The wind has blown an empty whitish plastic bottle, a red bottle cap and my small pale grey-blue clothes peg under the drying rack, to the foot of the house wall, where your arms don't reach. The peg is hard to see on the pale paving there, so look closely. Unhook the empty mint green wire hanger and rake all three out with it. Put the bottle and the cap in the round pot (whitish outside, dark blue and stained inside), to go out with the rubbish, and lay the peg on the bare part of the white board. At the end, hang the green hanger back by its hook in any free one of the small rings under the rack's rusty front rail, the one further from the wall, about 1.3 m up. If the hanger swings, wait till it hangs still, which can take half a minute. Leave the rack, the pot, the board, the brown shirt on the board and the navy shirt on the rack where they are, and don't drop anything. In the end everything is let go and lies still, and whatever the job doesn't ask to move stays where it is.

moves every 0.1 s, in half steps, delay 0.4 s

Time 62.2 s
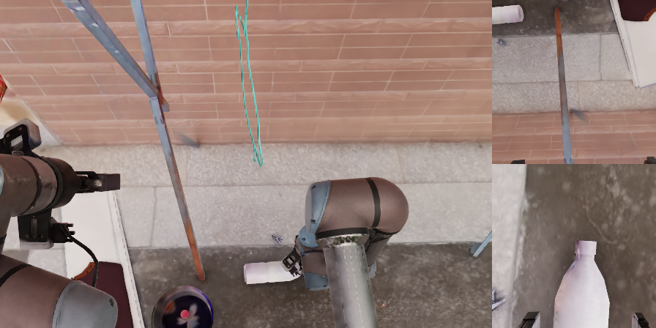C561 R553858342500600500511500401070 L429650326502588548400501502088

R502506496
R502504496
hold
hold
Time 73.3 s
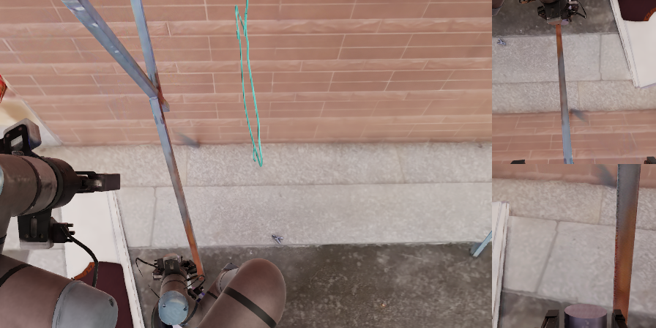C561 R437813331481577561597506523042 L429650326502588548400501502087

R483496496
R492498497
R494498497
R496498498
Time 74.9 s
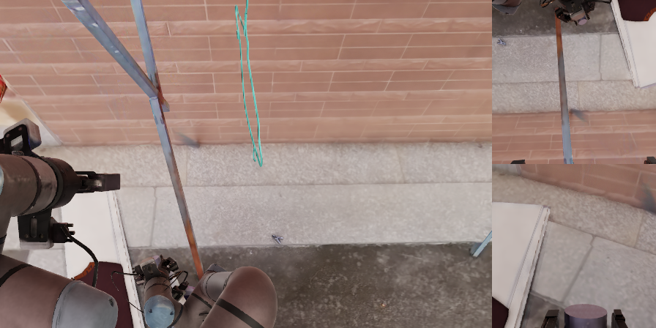C561 R423813330473573563592499540042 L429650326502588548400501502087

R513656474
R511636476
R510614481
R508592483
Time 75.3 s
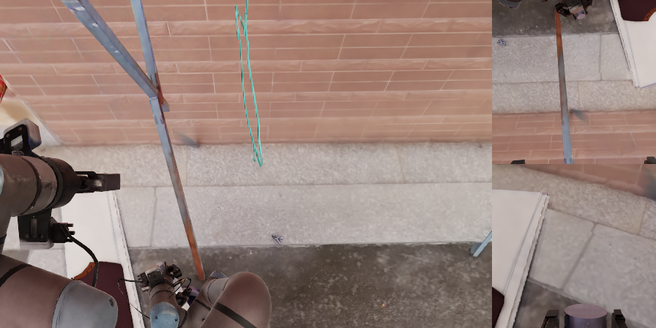C561 R424828328473573563592499540042 L429650326502588548400501502087

R506574487
R505552491
R501534494
R502520496500500500533
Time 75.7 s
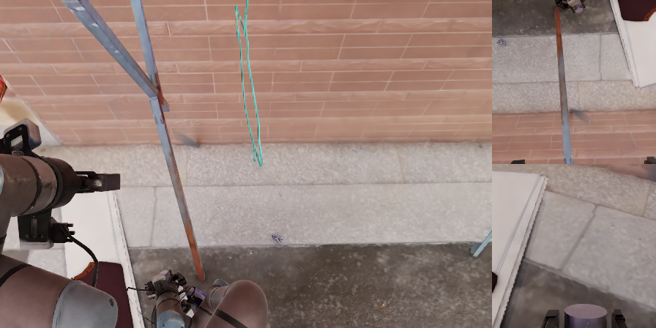C561 R426845325473573563592499540042 L429650326502588548400501502087

R500510498500500500533
R500506500498500500533
R500502500498500500533
R500502500500500500531
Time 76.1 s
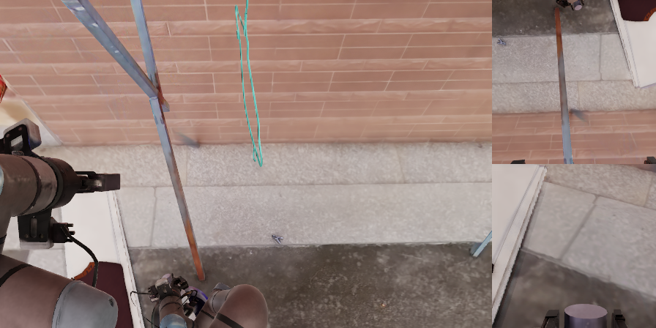C561 R426852324473573563592499540042 L429650326502588548400501502087

R500500500500500500513
hold
hold
R503474496
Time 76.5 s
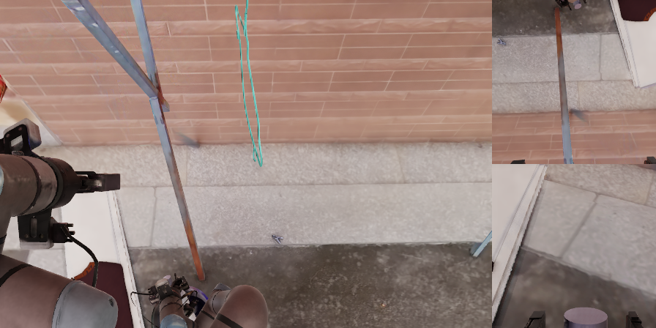C561 R426853323473573562592500540069 L429650326502588548400501502087

R505448491
R508414483
R508386479
R531376474498504502500
R551372476494506503500
R603388481488516503500 L508524503500506502500
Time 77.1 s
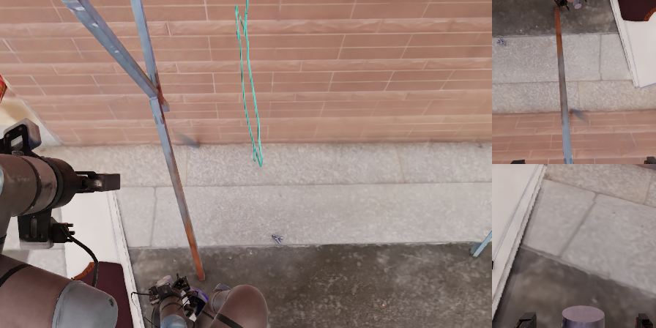C561 R427851323474574562592499540075 L429650326502588548400501502087

R646406488482526504500 L517550506498510502500
R683426498479534507500 L532598512497522506500
R708440501475538507500 L545638519495530509500
R721450507473542507500 L555672523495538509493
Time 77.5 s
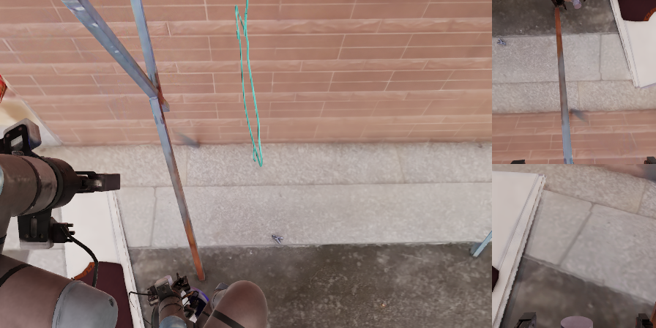C561 R430838320474574562592500538075 L429650326502588548400501502087

R727456511473542507500 L564694526493542511493
R728462519473544507500 L568708526493546511490
R729468524471544508500 L570714526493546511490
R730474532471544508500 L570718526494548513491
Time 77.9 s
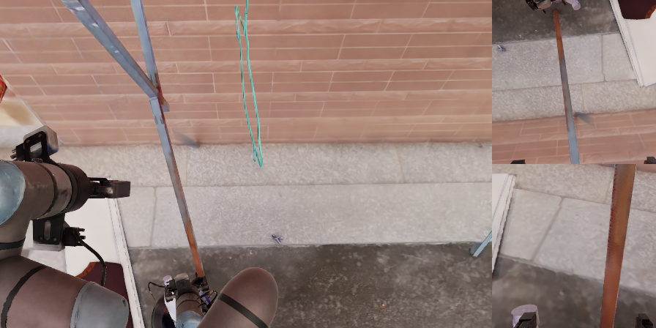C561 R450829320480579559596505526075 L432660327503588547400499509087

R728478539471544508500 L569720524494548513494
R729482543471546508500 L569720524494548513493
R727484545470546506500 L569720524494548513494
R727486547470546506500 L569720524494548513493
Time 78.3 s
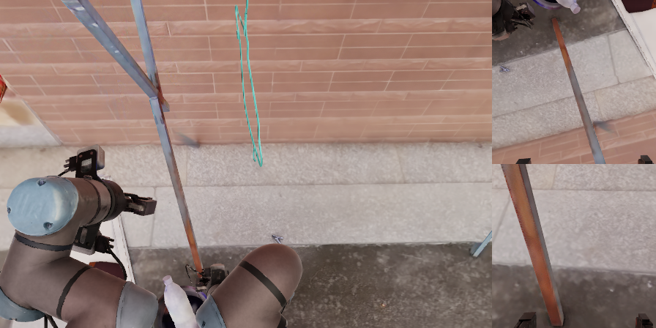C561 R474825322487584553599509510075 L439681330507590544403496525080

R728486549470546506500 L569720524494548513494
R728488549471544508500 L567720524493548511493
R728488549471544508500 L567720522493548511494
R727488547471544508500 L569720524491548511494
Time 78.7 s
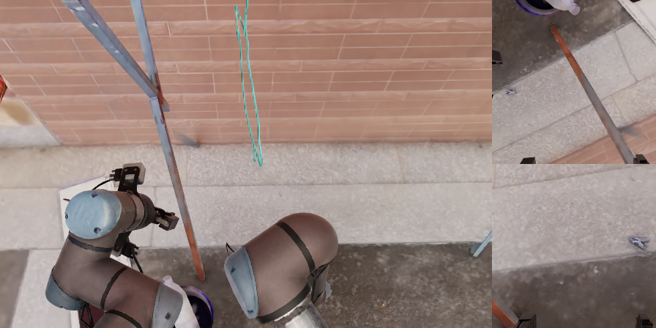C561 R506823327495590542599512488075 L449710334511591539412491546074

R727488547471546508500 L571718524492548513495
R727488547471546508500 L578718525492550513500
R728488549471546508500 L580716529494550513500
R728488549471546508500 L588712532494552513500
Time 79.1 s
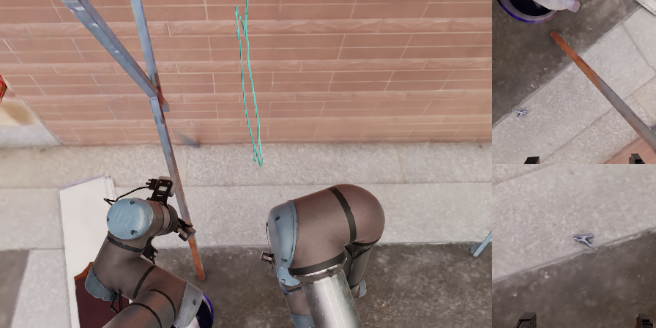C561 R533822334499595531594511468075 L457737338514593534423488563068

R728488549471544508500 L593710533494552513500
R720488550473544507500 L599708536494552513500
R713488549473542507500 L603706538494552513500
R680488540476536505500 L610702541492552513494
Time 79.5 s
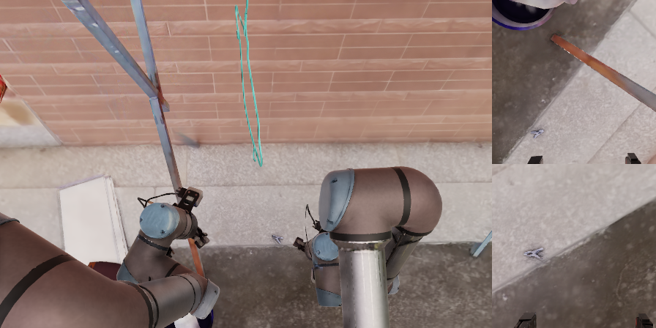C561 R561821340502598519586508449075 L466762341515595528438487577064

R649490532480528504500 L614698543492554513494
R601492522488520503500 L620694546492554513493
R564494514492512501500 L625692547492556515490
R535494508496506500500 L629686549492556515495
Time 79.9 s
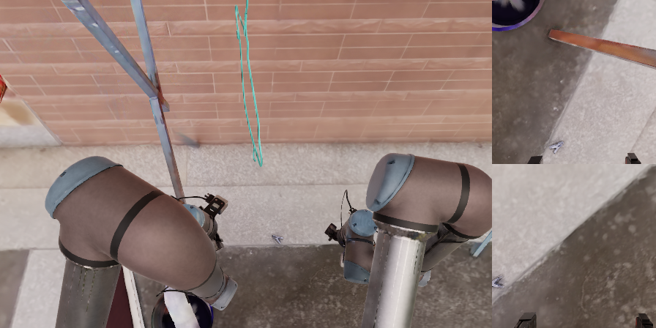C561 R587820346501600507575504433075 L478787346515596522457486589064

R517496506 L633684550492556515500
R508496503 L637678552492556515500
R504496503 L641674553492556515500
R502496502 L646672555492556515500
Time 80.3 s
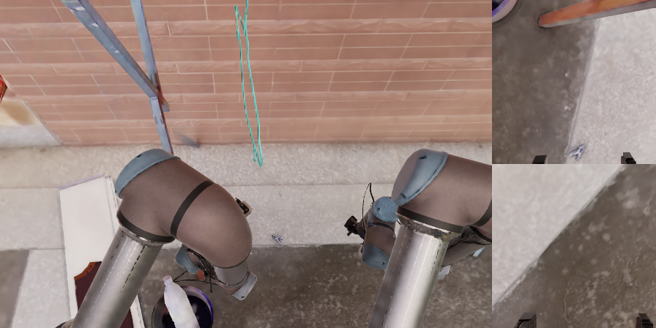C561 R601819348500600500568500426075 L492810352513598515479488597058

L648670555492556515500
L648668557492556515500
L648668557492556515500
L642662555492554513500
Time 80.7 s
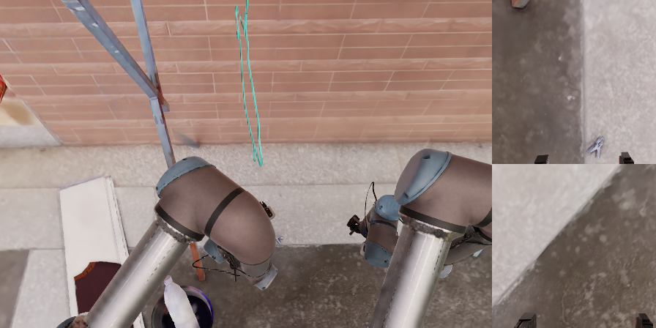C561 R603819349500600499567500426075 L508832359510599509503490600056

L637656552494552513500
L614632544493544511500
L595608535495538509500
L563574523497526506500
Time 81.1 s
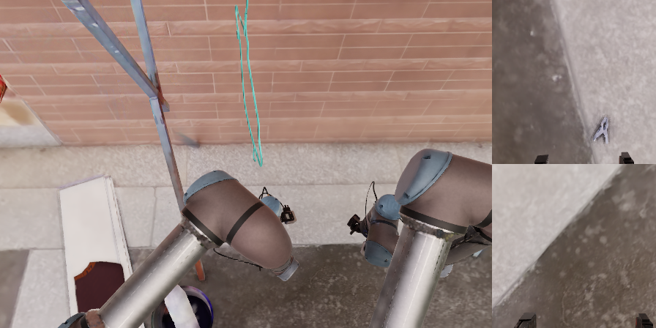C561 R603818349500600500567500426075 L526852366505600504526495596056

L538546514498516504500
L519526506498508502500
L508514501
L504508500
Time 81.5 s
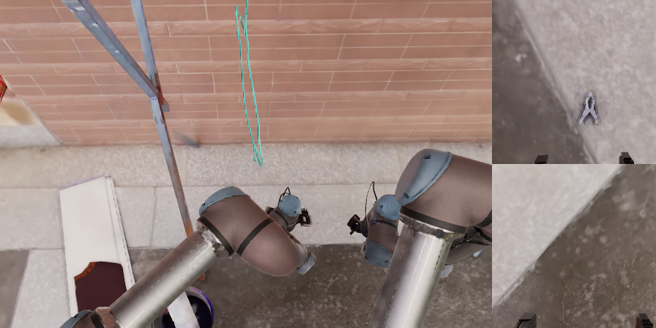C561 R603818349500600500567500426075 L541868372501600501544499590056

L502504500
hold
hold
hold
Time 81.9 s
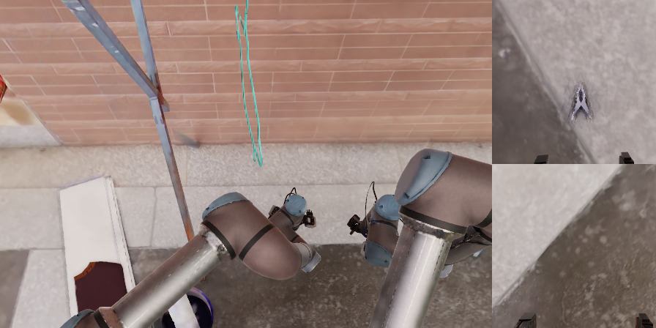C561 R603818349500600500567500426075 L544872373500600500549500587056

hold
hold
L491518505
L481538510
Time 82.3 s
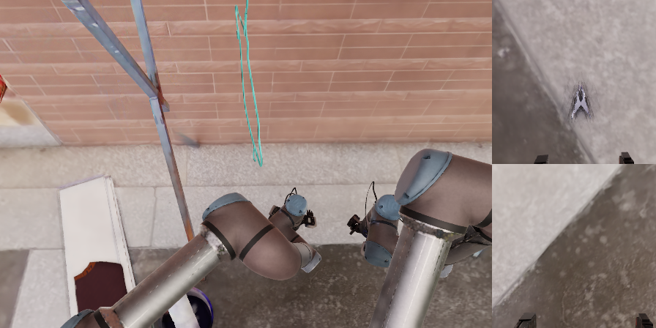C561 R603818349500600500567500426075 L545873373500600500549500587056

L464572520500498500500
L452600532500496500500
L444620537
L440634538500494500500
L453626530
L466614520
L479596511
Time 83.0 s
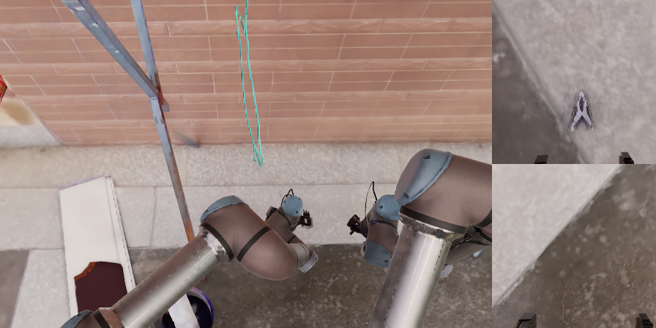C561 R603819349500600499567500426075 L541880375500600500548500588056

L489580505
L492554503500500500485
L496534502500500500485
L496518502500500500460
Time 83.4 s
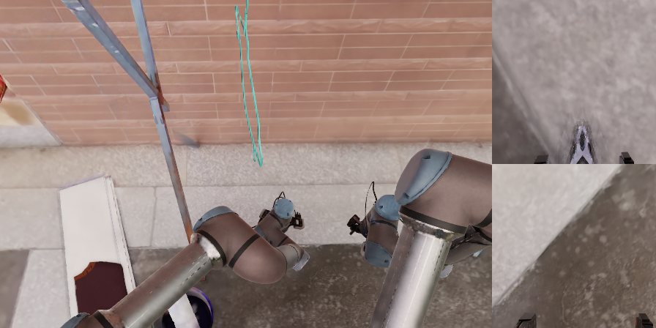C561 R603819349500600499567500426075 L536895378500600500547500588056

L498506502500500500460
L498502502500500500460
L498498502500500500460
L498498500500500500469
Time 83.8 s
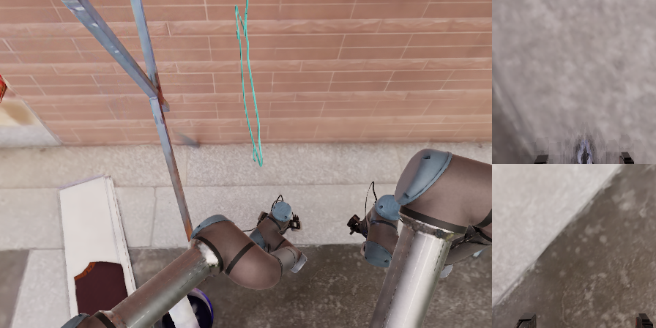C561 R603818349500600499567500426075 L535903379500600499547500588052

L498498500500500500483
L498498500500500500486
L500498500502500500486
L500474500500500500486
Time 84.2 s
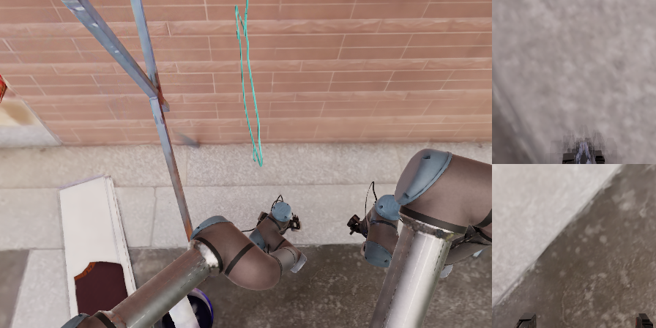C561 R603818349500600500567500426075 L535903379500600499547500588015

L500448500
L487418490500498500490
L475394479502496500490
L442378451502492500490
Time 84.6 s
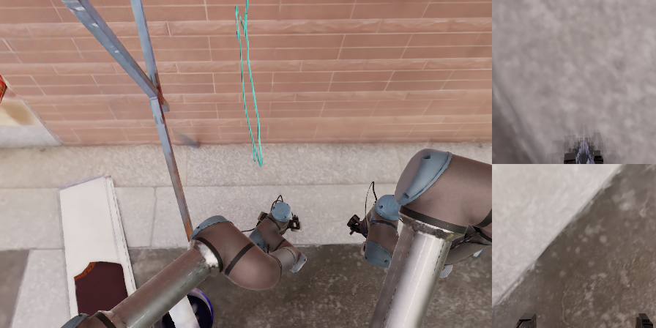C561 R603818349500600500567500426075 L535903379500600499547500588014

L414366426502490500490
L392358404502488500490
L378352392502486500490
L371348385500486500490
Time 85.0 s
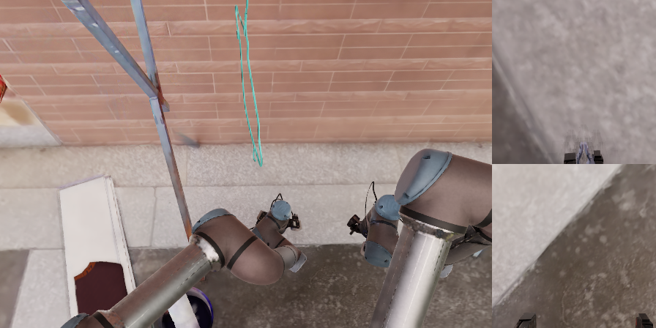C561 R603818349500600500567500426075 L534898378500600499547501588014

L367348381500486500490
L364348380500486500490
L364348380500486500490
L361352382502484500490
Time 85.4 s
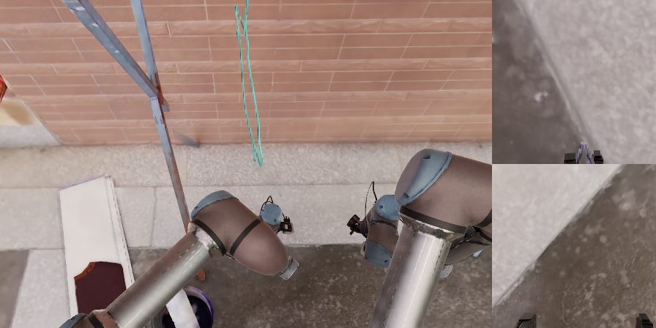C561 R603818349500600500567500426075 L523882368500600500543500590014

L357356384502482500490
L346364392502476500490
L334372397502472500490
L321384407500466500490
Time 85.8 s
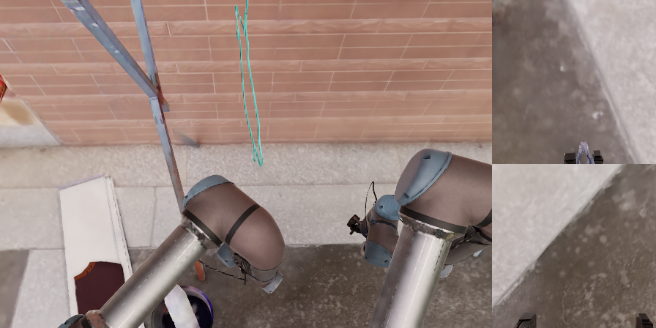C561 R603818349500600500567500426075 L505862352500600499537501593014

L310394416500462500490
L300410430500456500490
L291424439500450500490
L285440452502444500490
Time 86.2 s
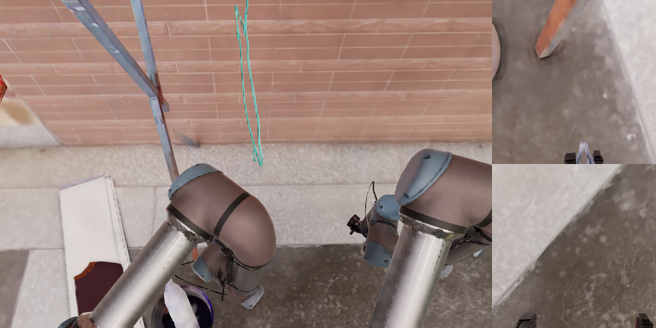C561 R603818349500600500567500426075 L487846339500600500528500596014

L280452460502440500490
L275468475502438500490
L272480483502438500490
L270496498500440500490
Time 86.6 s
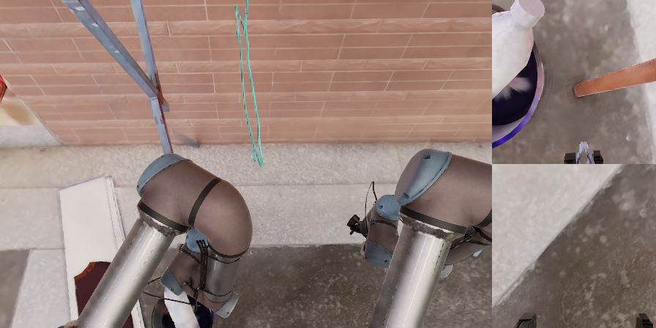C561 R603818349500600500567500426075 L463835330500600499511501599014

L269508508500442500490
L271526522500446500490
L274538534500448500490
L282554549502454500490
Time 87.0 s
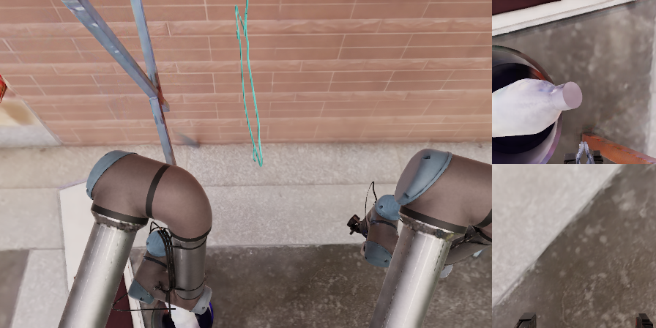C561 R603818349500600500567500426075 L436831326500600500486500599014

L287570556500458500490
L297584569500464500490
L304594578500470500490
L311604588500474500490
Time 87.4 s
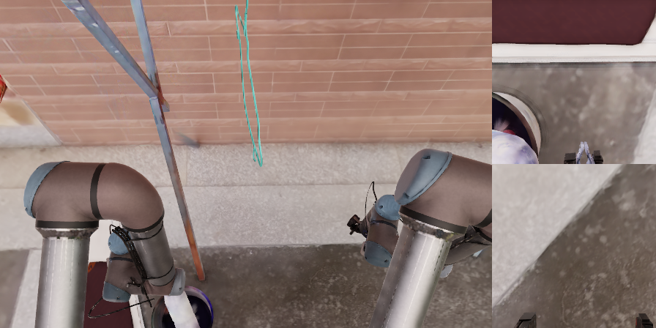C561 R603818349500600500567500426075 L409834329500600500463500593014

L318610593500476500490
L320614596500478500490
L323616598500478500490
L325618600500480500490
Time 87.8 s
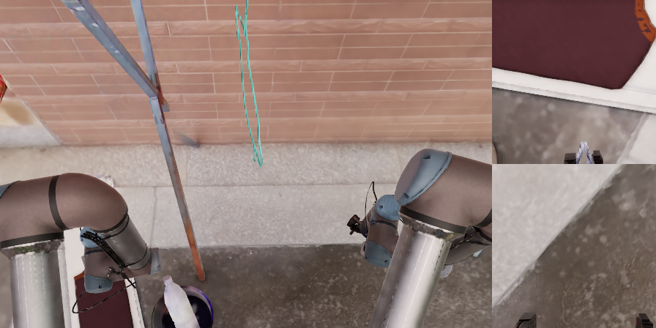C561 R603818349500600500567500426075 L384843337500600500449500586014

L327618600500480500490
L331620597500480500490
L336620593500482500490
L370628572500486500490
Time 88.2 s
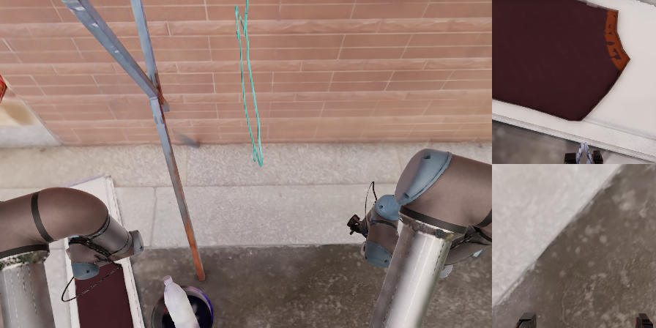C561 R603818349500600500567500426075 L363857349500600500441500581014

L404636552500490500490
L441630531500492500490
L468622516
L485602508
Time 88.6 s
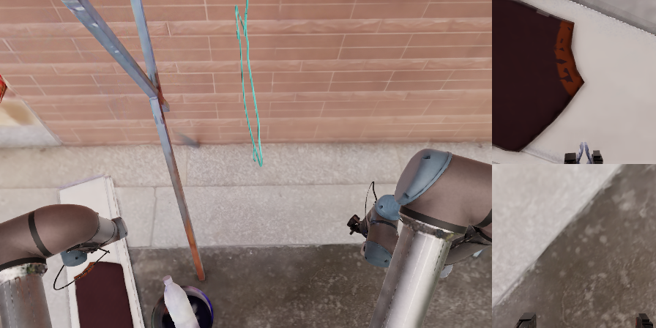C561 R603818349500600500567500426075 L343872361500600500435500576014

L492586503
L498558500
L498536500
L500520500500500500537
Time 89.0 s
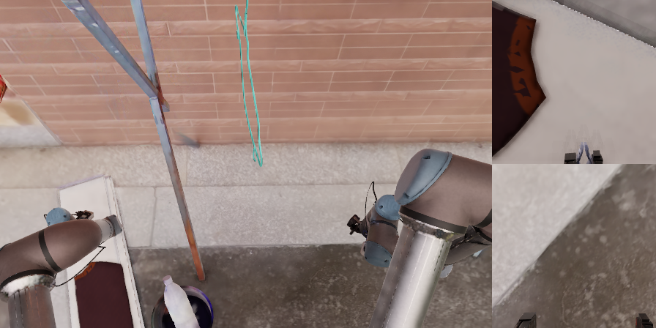C561 R603818349500600500567500426075 L334887366500600500432500574014

L500510500500500500537
L500506500500500500537
L500502500500500500536
L500502500500500500531
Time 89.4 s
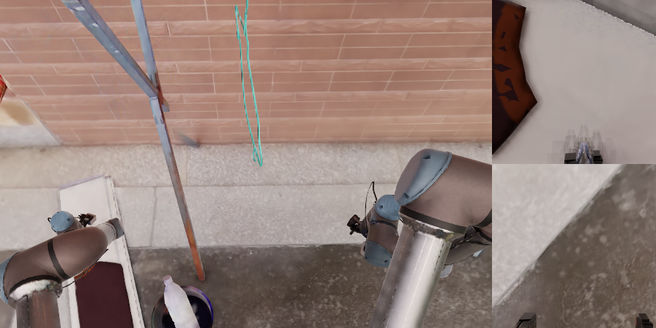C561 R603818349500600500567500426075 L333895366500600500432500573014

L500500500500500500515
hold
hold
hold
